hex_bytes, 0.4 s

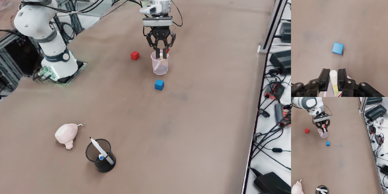R 4 610 812, -6 93 -35, -98 1 19, 15. Camera 744, -9 74 67, 99 12 0

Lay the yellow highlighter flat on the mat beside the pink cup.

A2485E55180F7497FDFFF
